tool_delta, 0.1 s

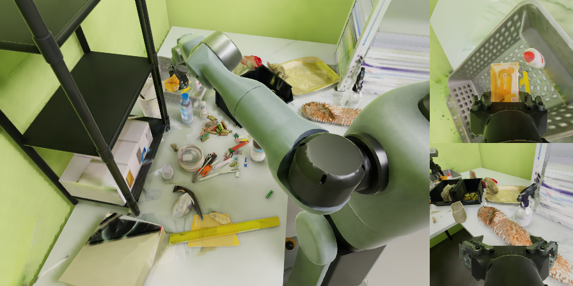R 596 747 675, -46 57 68, 84 4 53, 103. L -174 835 964, -30 86 41, 55 51 -66, 65. Camera 875, 0 80 60, 100 0 0

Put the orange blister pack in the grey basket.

L500499500500500500465
